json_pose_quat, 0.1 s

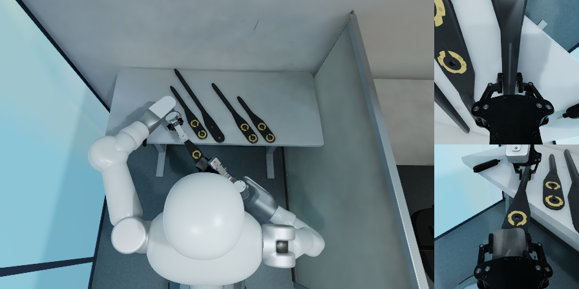R 362 47 23, 57 72 -40, 79 -62 0, 58. L 568 204 17, 13 -4 -99, -58 81 -11, 24. Camera -4 -19 1202, 38 0 -93, 5 -100 2
{"right": {"position": [0.362, 0.047, 0.023], "rotation": [0.240, -0.751, -0.365, -0.495], "gripper": 0.058}, "left": {"position": [0.568, 0.204, 0.017], "rotation": [0.058, -0.305, 0.950, -0.039], "gripper": 0.024}}

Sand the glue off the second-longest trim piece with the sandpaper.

{"right": {"position": [0.369, 0.048, 0.019], "rotation": [0.237, -0.754, -0.365, -0.491], "gripper": 0.040}, "left": {"position": [0.568, 0.205, 0.016], "rotation": [0.058, -0.306, 0.950, -0.039], "gripper": 0.011}}
